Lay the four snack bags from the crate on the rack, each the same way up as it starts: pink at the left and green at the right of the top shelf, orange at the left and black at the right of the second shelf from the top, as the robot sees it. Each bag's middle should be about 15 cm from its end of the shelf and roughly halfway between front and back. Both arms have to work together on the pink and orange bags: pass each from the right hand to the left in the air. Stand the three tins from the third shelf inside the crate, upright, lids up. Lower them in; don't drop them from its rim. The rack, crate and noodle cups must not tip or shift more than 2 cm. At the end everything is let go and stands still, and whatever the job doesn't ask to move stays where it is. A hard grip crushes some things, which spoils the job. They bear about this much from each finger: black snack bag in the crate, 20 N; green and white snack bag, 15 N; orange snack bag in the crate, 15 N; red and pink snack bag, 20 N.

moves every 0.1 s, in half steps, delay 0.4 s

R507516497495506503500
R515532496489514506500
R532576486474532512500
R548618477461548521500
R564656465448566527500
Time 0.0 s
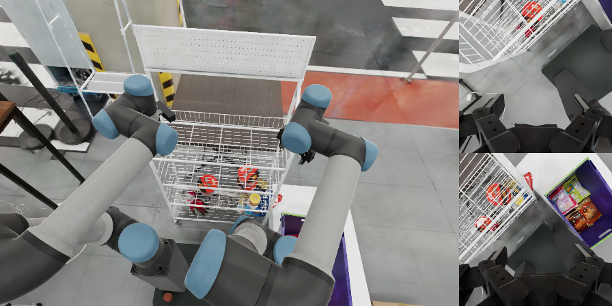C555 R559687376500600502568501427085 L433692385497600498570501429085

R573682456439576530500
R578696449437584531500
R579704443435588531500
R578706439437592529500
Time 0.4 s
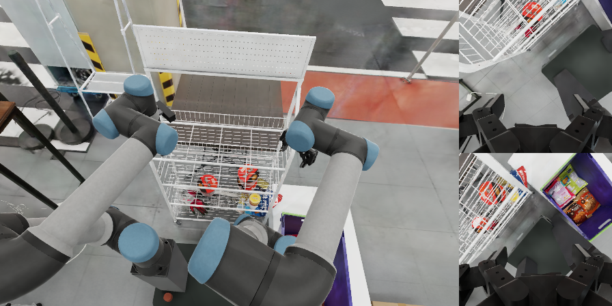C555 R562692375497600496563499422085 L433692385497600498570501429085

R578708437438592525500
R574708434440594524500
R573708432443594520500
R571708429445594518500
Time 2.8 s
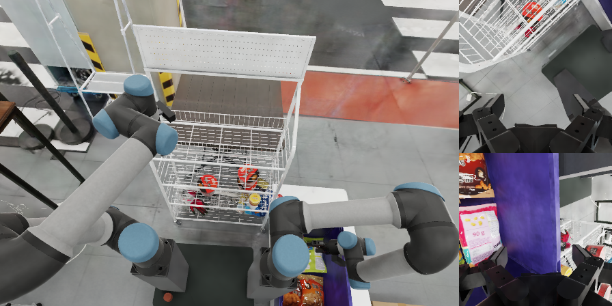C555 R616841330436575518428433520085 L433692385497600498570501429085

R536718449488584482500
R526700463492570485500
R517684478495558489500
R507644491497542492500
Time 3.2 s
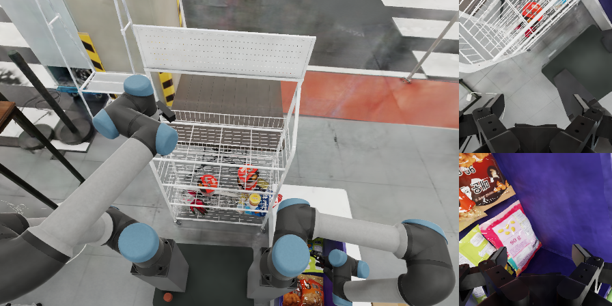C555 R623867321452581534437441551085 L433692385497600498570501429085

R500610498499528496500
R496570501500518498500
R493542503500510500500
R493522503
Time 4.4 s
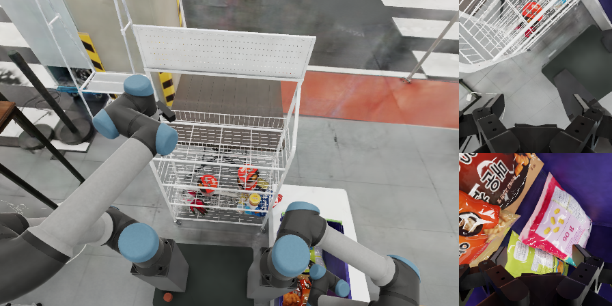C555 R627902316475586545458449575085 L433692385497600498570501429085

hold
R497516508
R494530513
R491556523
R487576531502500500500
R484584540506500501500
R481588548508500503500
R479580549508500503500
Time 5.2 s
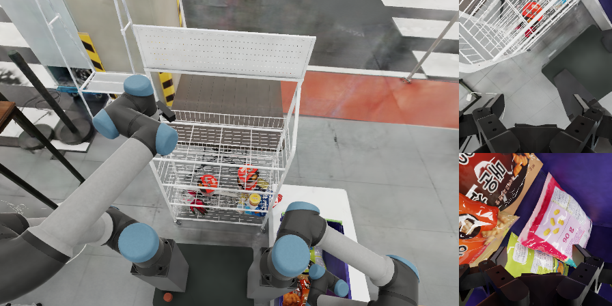C555 R626904317475586545458448575085 L433692385497600498570501429085

R479572549507500505500
R477560549507500505500
R477550549507500505500
R478520543506500503500
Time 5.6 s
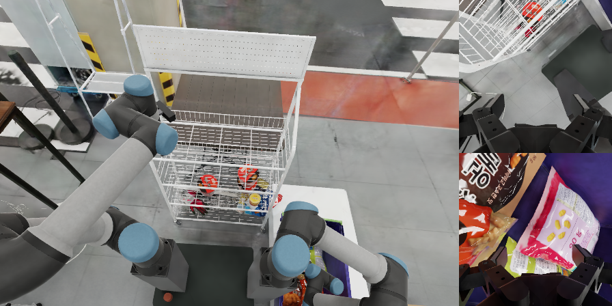C555 R624913321474585547459447574085 L433692385497600498570501429085

R478494539
R481466532502500502500
R482444526
R487430522
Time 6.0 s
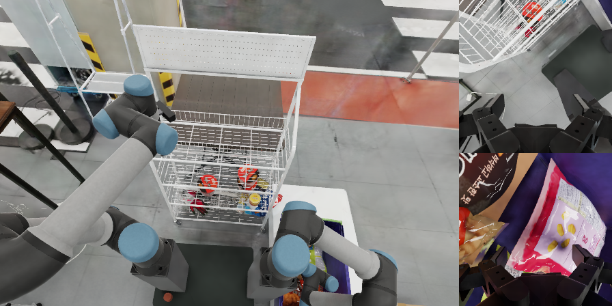C555 R622920327473583549460444572085 L433692385497600498570501429085

R489420519
R491412519500500502500
R493408519
R493404519
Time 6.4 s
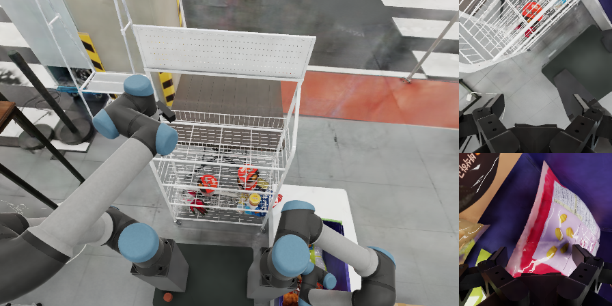C555 R619919330472582550461443572085 L433692385497600498570501429085

R495402521498500502500
R495400521
R495400521498500502500
R495410520
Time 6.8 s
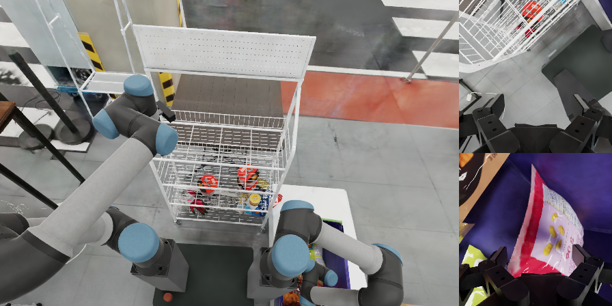C555 R617908333471582550461442572085 L433692385497600498570501429085

R496422516
R504446503
R509466491
R515484480500500500484
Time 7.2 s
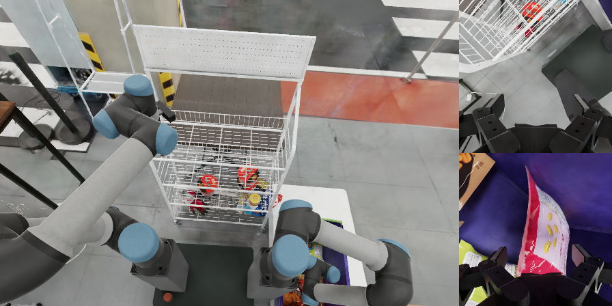C555 R616897335471582550462443572085 L433692385497600498570501429085

R518494472500500500484
R516498476500500500467
R515500482500500500467
R512500490500500500474
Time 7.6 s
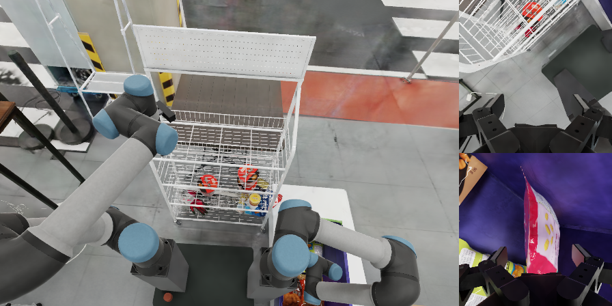C555 R616890336470582549462442573085 L433692385497600498570501429085

R509500493500500500483
R509500495500500500490
R507500497
R507500497
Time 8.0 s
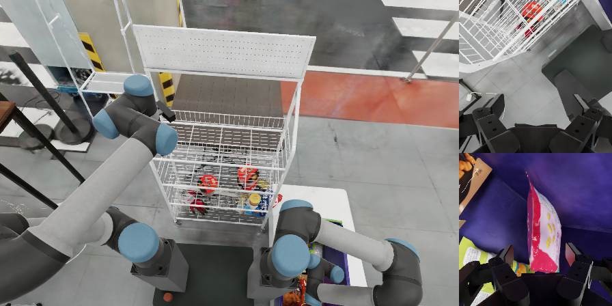C555 R617889333470581550463442573065 L433692385497600498570501429085

R507500497
R506500499
R504500499
hold
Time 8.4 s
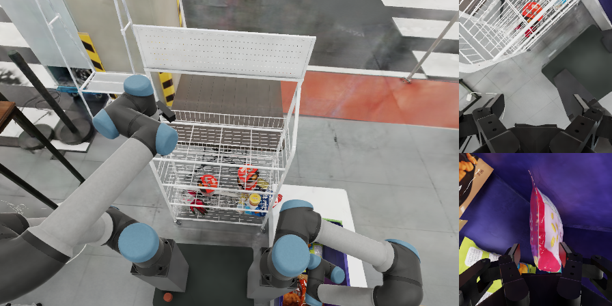C555 R617889333470581550463442572052 L433692385497600498570501429085

hold
hold
hold
R503502494
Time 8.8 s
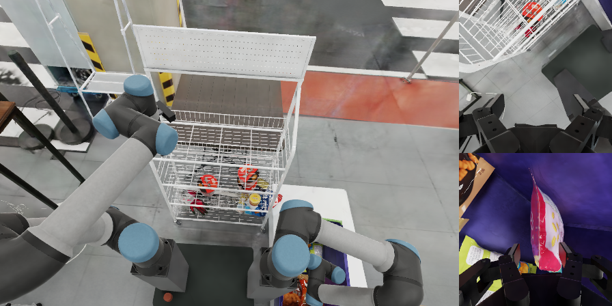C555 R618889333470581550463442572052 L433692385497600498570501429085

R506504487
R506504489500500500485
R505504491500500500485
R503502494500500500485
R501502496
R500500498500500500492
hold
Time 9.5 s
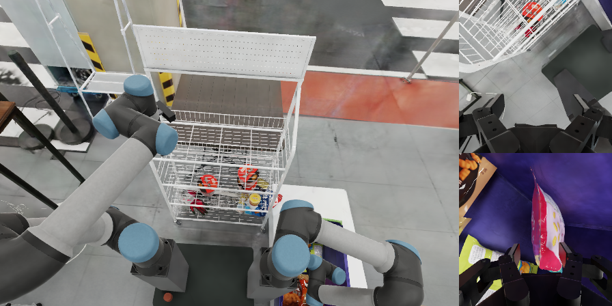C555 R619890332470581550463442572052 L433692385497600498570501429085

hold
hold
R498498502500500500506
R497498504500500500506
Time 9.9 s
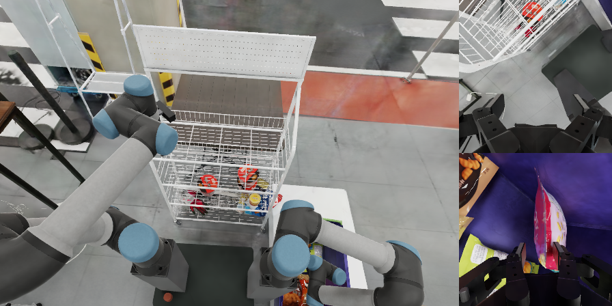C555 R619890331470582550462442572037 L433692385497600498570501429085

R498500502500500500496
R500500500
R500502500
R498502500500500500493
R498502500
R498500500
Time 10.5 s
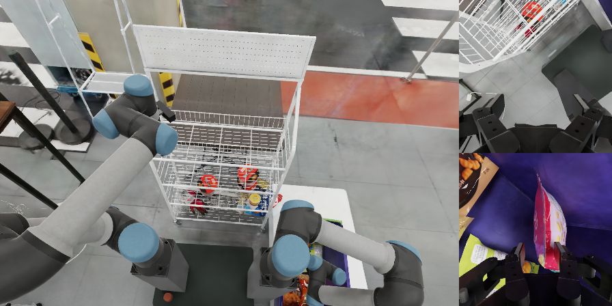C555 R619890331470582550462442572041 L433692385497600498570501429085

hold
hold
hold
hold
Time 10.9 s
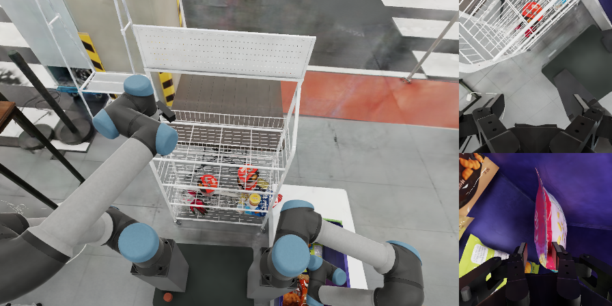C555 R619890331470582550462442573034 L433692385497600498570501429085

R498500502500500500505
R497498504500500500505
R498500502500500500496
R498502500
hold
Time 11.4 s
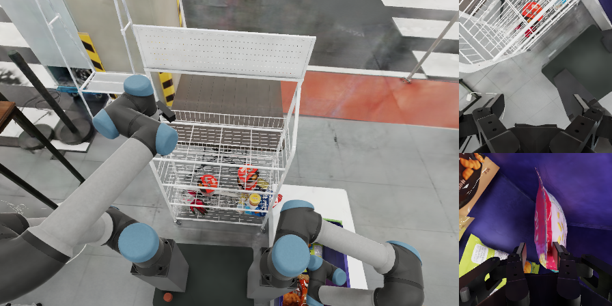C555 R619890331471582550462442573036 L433692385497600498570501429085

R498502500500500502494
hold
hold
hold
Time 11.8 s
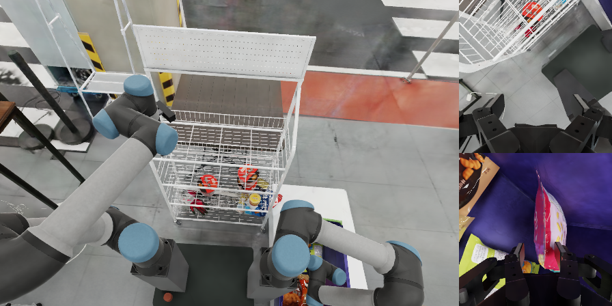C555 R619890331471582550462442573041 L433692385497600498570501429085

hold
hold
hold
R500498502500500500505
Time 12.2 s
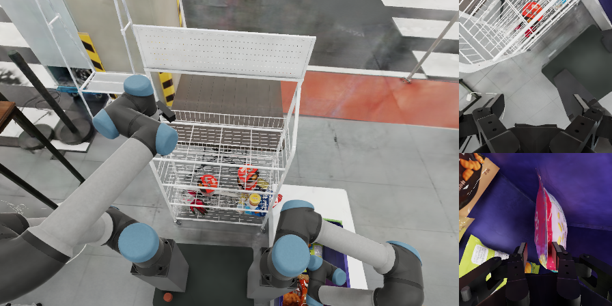C555 R619890331470582550463442573034 L433692385497600498570501429085

R499496504500500498505
R500498502500500498496
R502500498
hold
R500500498500500500494
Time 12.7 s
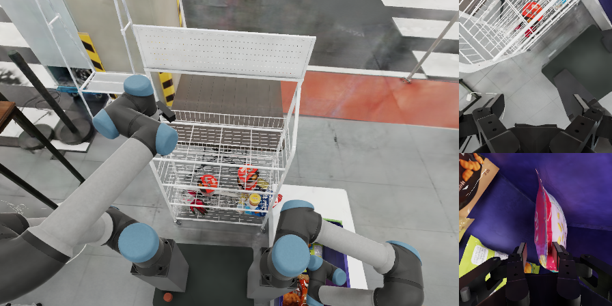C555 R619890331470582549463442573035 L433692385497600498570501429085

hold
hold
hold
hold
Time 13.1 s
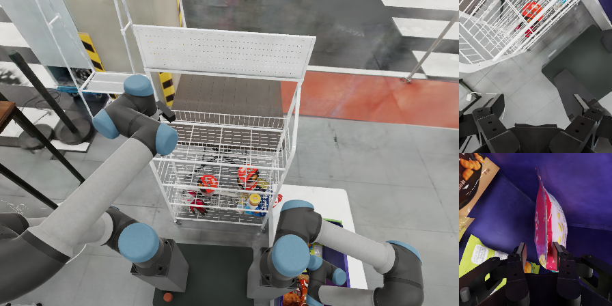C555 R619890331470582549462442573036 L433692385497600498570501429085

hold
hold
R500498502500500500505
R499498504500500500505
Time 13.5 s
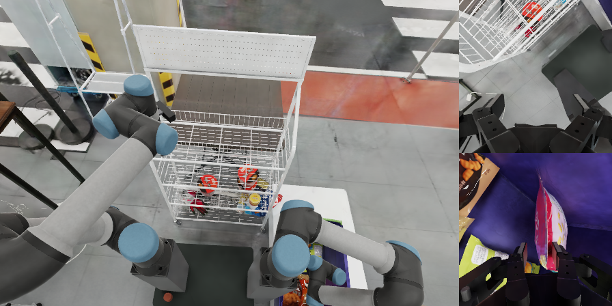C555 R619890331470582549463442573034 L433692385497600498570501429085

R500500502500500500496
R502500498
hold
R502500498500500500493
hold
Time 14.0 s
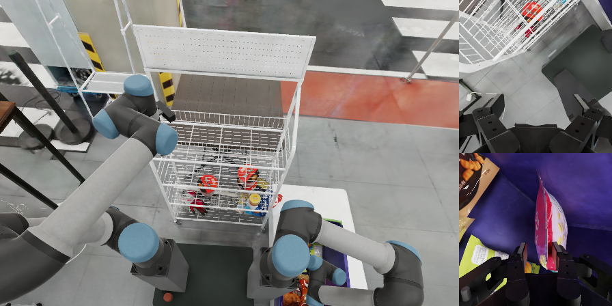C555 R619890331470582549463442573035 L433692385497600498570501429085

hold
hold
hold
hold
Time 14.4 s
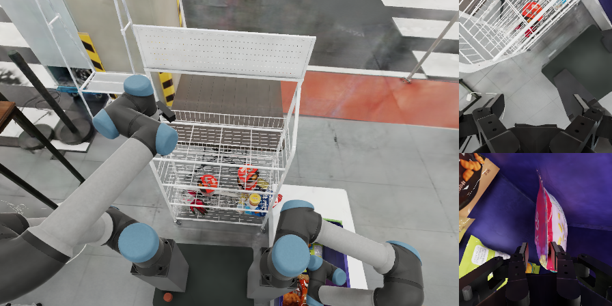C555 R619890331470582549463442573030 L433692385497600498570501429085

hold
R500498502500500500506
R499498504500500500506
R500500500
R502502498
R502502498500500500496
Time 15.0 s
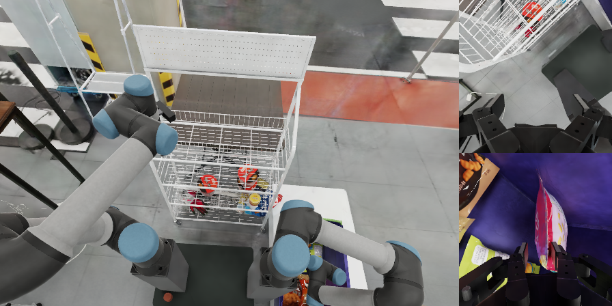C555 R619890331470582549463442573032 L433692385497600498570501429085

R502502498500500500493
R500500500500500500493
R500500500500500500493
hold
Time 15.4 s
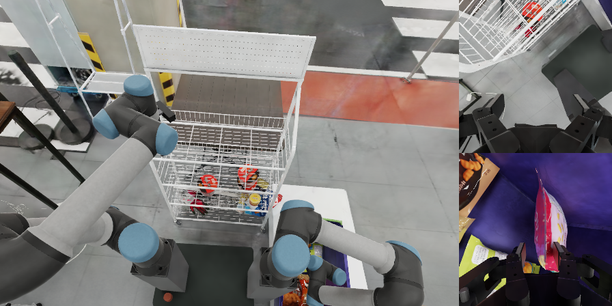C555 R619890331470582549463442573037 L433692385497600498570501429085

hold
hold
hold
R500486498
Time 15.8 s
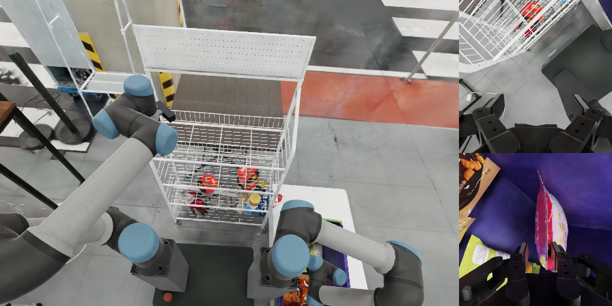C555 R619890331470582549463442573031 L433692385497600498570501429085

R503470494
R505446491
R506424487
R506426487
R506432489
R503452492
R501468496
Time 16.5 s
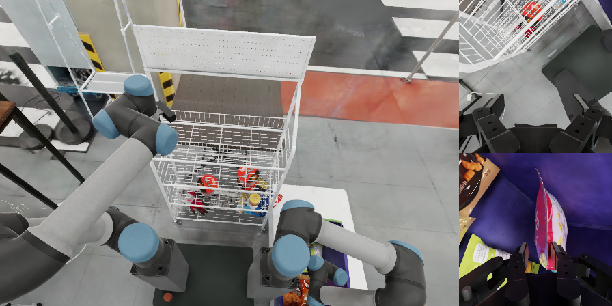C555 R620887330470582549463442573031 L433692385497600498570501429085

R500482498
R498490500
R498494500
hold
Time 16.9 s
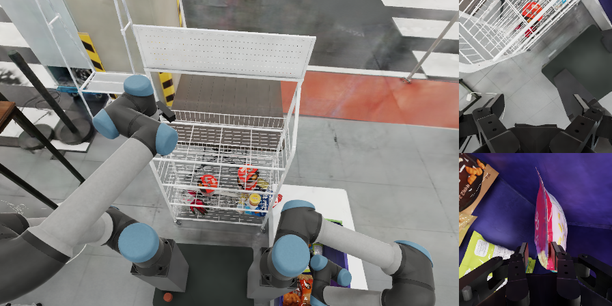C555 R621880329470582549463442573031 L433692385497600498570501429085

hold
hold
hold
hold
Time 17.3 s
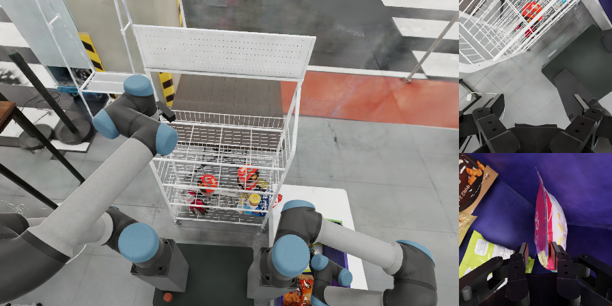C555 R621878329470582549463442573031 L433692385497600498570501429085

hold
R507484497500502502500 L509510509501492494500
R513468494499502504500 L517520519502484488500
R526422486499506510500 L538550542502462470500
R540380477498508516500 L557574565505442454500
R548340473497512520500 L575596584503426436500
R551310469497512524500 L585610597501416423500
R544290472496512526500 L585612597500416417500
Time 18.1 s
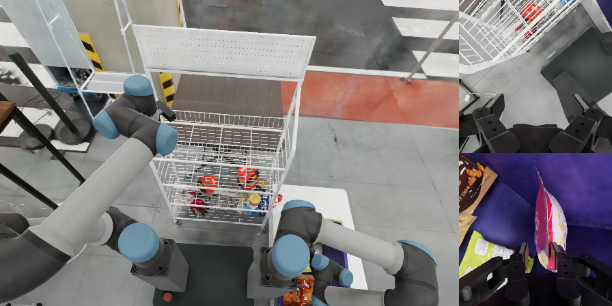C555 R621876328470581549463442573031 L434693386499600499572500430085

R538280475498512526500 L581608595496420415500
R520272489500506526500 L575598582496428417500
R504270499504502525500 L569590571494436418500
R479272519511490524500 L560580557495446422500
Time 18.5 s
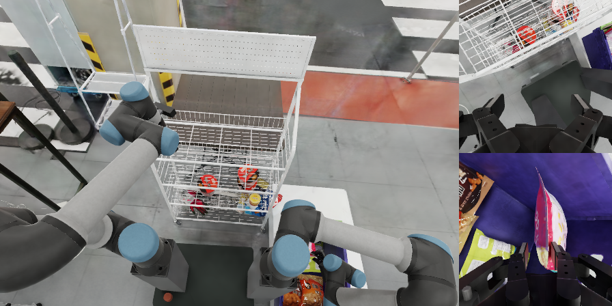C555 R627859325466580550471440575031 L442703396522597503586482453085

R456278538517478523500 L554572546496454427500
R429288554523466522500 L550562533497462435500
R407296567529456522500 L549556525499468439500
R388308575531448523500 L551550513502472448500
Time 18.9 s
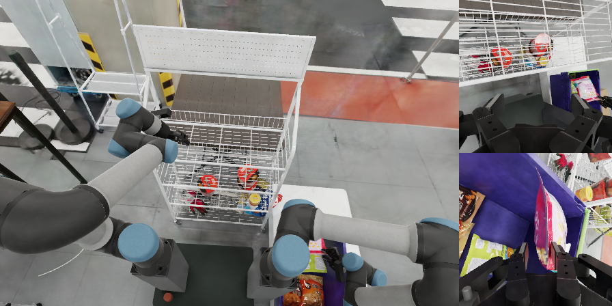C555 R630832323459575551479438575031 L452716407552584514585451480085

R374316577533442525500 L551546507503476452500
R362322577535438525500 L559542498506480458500
R356326576535434523500 L566540493509482463500
R352330575542426518500 L575536487513482468500
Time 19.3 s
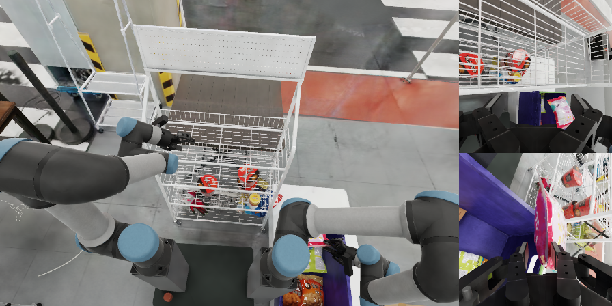C555 R623806328446567552477429567031 L459724412570567524570429495085

R350332573548418515500 L581534482514480470500
R348334573559416511500 L589528474513478469500
R348334573568414508500 L591524469511478467500
R350338583564432507500 L597518458508478461500
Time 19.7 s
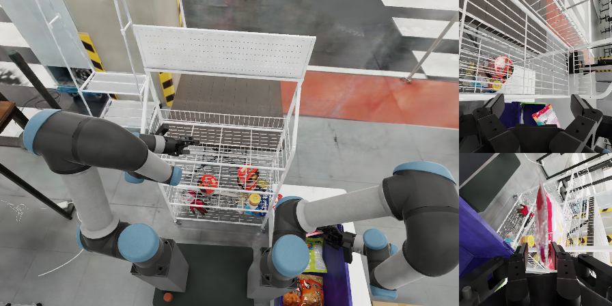C555 R608785338428553544470418549031 L466729413578552533556417499085

R353342592557448510500 L598512450506478456500
R360354613539480512500 L599502430502484448500
R366364632522506515500 L600494411498492441500
R370378647506528517500 L588482394496504441500
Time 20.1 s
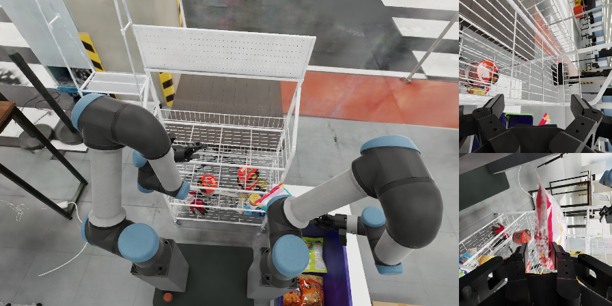C555 R590765347413541527462409518031 L476733411581540543545411498085

R372388657495540520500 L578474380496516445500
R382404647489544519500 L556474391496520457500
R389416636487542518500 L540478409499522467500
R412434604489534517500 L523486437499516480500
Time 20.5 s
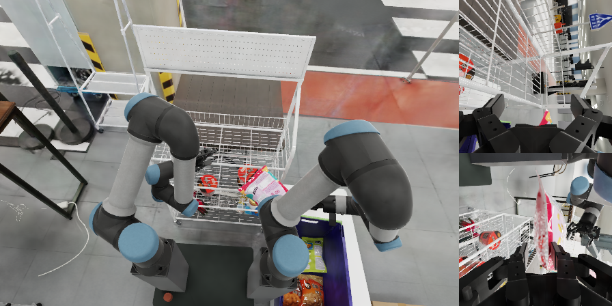C555 R573747360408533523465406496031 L488733404584523549527404499085

R432450579492526515500 L514492462499510490500
R456468550495516509500 L507496479499506494500
R474482529497510506500 L504498488
R486490516497506504500 L501500494
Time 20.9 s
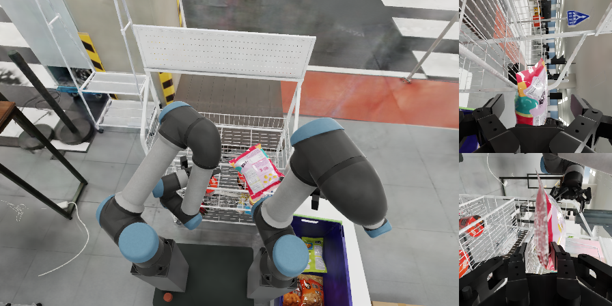C555 R559735377411527537472404504031 L496730391590506543507400499085

R493496507
R495498505
R497498504
hold
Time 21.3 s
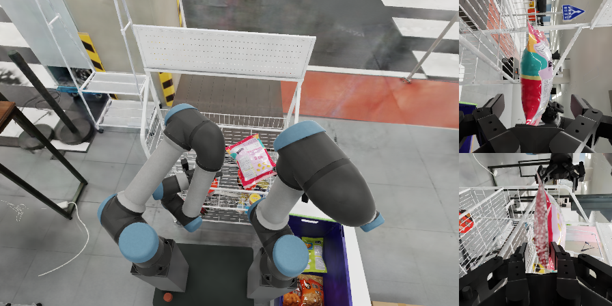C555 R553730385414524544477403508031 L497729388591503540504400499085

hold
hold
hold
hold
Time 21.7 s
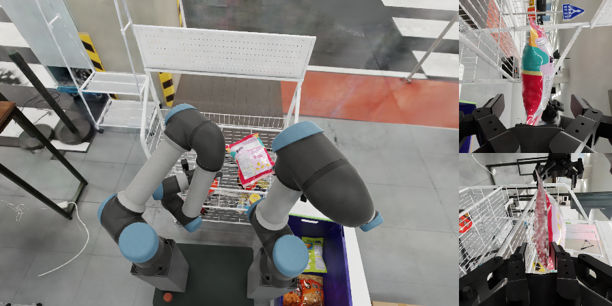C555 R552730385414524545478403509031 L497729387592503540503400499085

hold
L515498508502498502500
L530496514503498505500
L555494524505496507500
L576490531505496509500
L588492537505498507500
L591494540503498505500
L593496540
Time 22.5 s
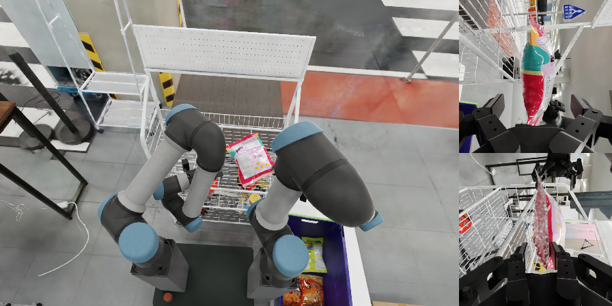C555 R552729386414524545478403509031 L499730388591504540504400499085

L591498540
L580498534
L568498530
L549496521502500500478
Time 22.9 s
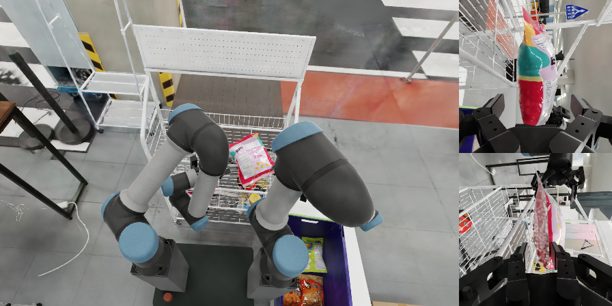C555 R552729386414524545478403509031 L508729392591506541508400498085

L532496513502500500478
L519494509502500498478
L510494503
L506494503500500498490
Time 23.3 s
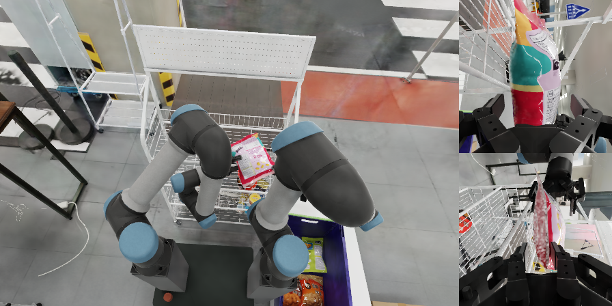C555 R552729386414524545478403509031 L517730396591506542508400497085

L504494501
L504496501
L504496501
L504496501
